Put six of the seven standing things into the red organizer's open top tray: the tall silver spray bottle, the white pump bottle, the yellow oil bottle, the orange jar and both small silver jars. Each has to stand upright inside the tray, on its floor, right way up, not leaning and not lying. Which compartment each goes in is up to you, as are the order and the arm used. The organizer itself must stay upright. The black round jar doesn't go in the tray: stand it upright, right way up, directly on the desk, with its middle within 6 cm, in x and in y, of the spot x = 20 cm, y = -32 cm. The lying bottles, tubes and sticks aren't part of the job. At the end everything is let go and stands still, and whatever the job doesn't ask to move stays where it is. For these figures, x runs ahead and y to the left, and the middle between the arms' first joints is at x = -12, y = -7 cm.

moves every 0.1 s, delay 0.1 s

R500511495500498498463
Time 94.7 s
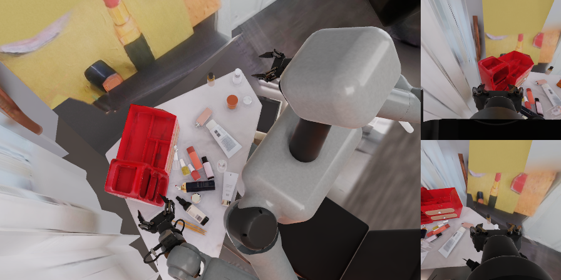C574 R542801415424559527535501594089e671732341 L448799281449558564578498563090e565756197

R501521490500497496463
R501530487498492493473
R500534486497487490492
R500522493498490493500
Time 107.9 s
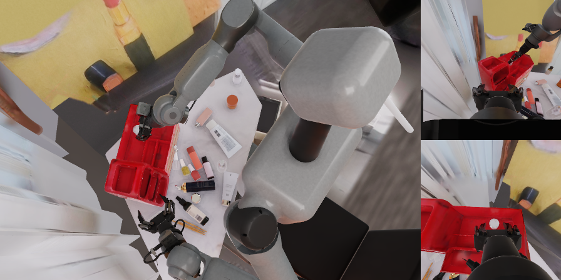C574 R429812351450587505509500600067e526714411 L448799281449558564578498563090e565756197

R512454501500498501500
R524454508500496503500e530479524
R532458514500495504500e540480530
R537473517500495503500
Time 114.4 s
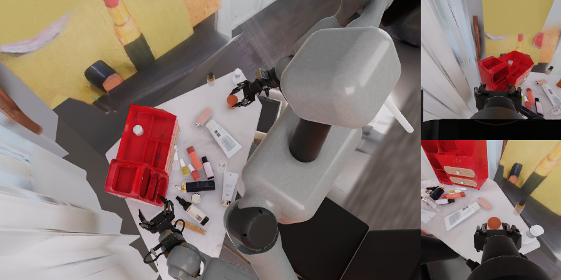C574 R522846396436576489483500599048e621714427 L448799281449558564578498563065e565756197

R501500499500500500460 L500500500500500500495
R500500500500500500460
R500500500500500500460
hold
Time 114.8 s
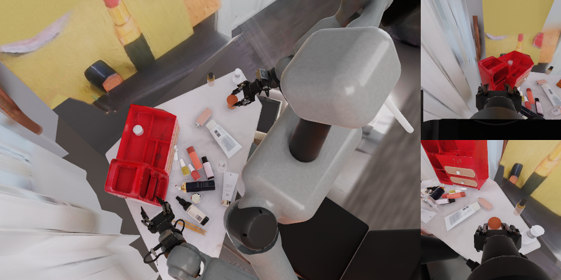C574 R522846395437576489483500598048e622714427 L448799281449558564578498563060e566755197

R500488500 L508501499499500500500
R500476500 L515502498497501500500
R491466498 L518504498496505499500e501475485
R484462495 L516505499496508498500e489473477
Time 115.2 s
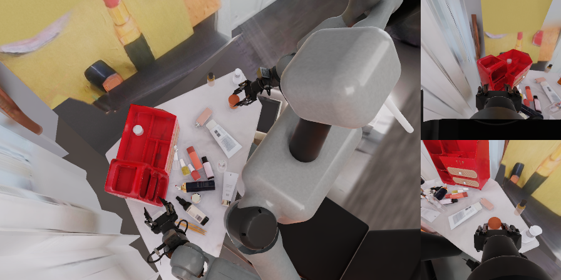C574 R523841394438578488482501598048e627713424 L452800281450559563579500562060e567753196

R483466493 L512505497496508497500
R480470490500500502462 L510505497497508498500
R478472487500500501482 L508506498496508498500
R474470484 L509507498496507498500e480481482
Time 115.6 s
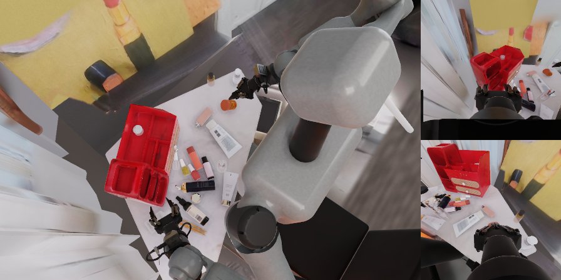C574 R517828390438578489483501599000e634713421 L457802281461565566586499551060e562744188

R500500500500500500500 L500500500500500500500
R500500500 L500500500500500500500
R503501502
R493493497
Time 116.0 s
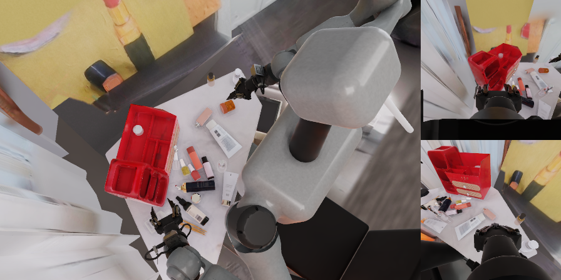C574 R515826388438578489483501599000e633713421 L458802281463565566587500549060e559741186

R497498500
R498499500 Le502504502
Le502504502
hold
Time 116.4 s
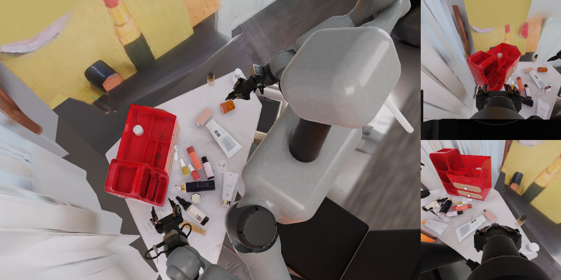C574 R515826388438578489483501599000e632713422 L458802281463565566587500549060e559742186

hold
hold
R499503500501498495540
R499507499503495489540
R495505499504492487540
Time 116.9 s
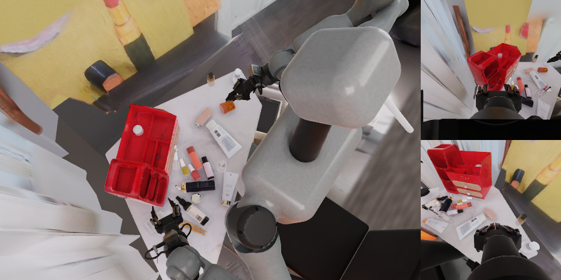C574 R516827388443581488482501598017e629713423 L458802281463565566587500549060e559742186

R495504499504490486540
R494503501505490485530
R494503501506491485517
R493504501506491486505
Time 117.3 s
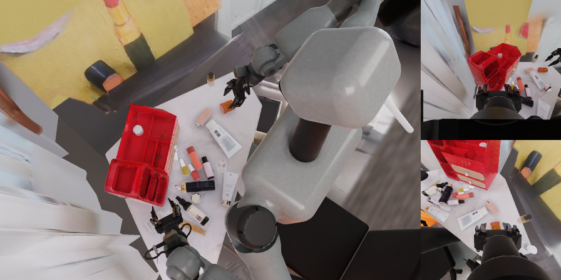C574 R516830388467594489470501595068e608708431 L458802281463565566587500549060e559742186

R494505500506492485500e427474512
R494505501507493484500e412461505
R495504504509492484500
R495505504509493484500
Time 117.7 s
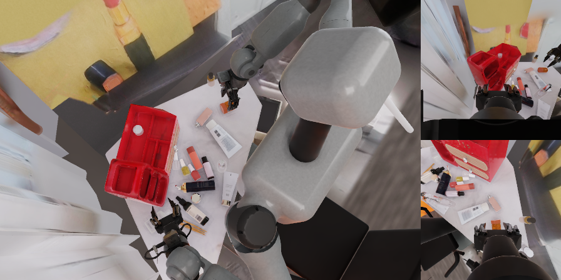C574 R515832387489599494462502593069e579698432 L458802281463565566587500549060e559742186

R496507504509494484500e403460469
R496507505510495483500e403463457
R497506505510496484500
R496504504507497490500
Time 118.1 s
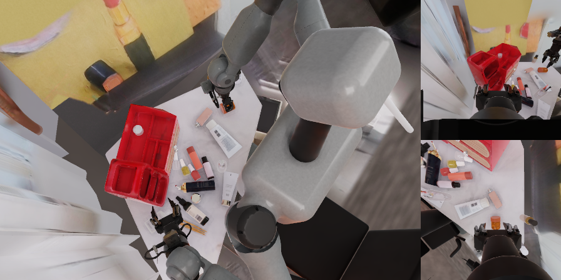C574 R515835387513599505459501591069e547686420 L458802281463565566587500549060e559742186

R498505503504498493500e460488467
R500506503504500493500e463491468
R497506505505499493500
R498506503504499493500
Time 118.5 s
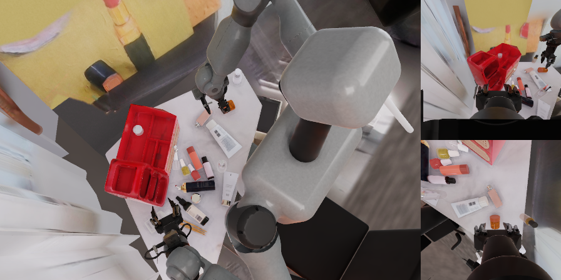C574 R514837387522597510458500591069e531682408 L458802281463565566587500549060e559742186

R500505502502500496500e479499478
R500502502e490498488
R500500503
R499500502
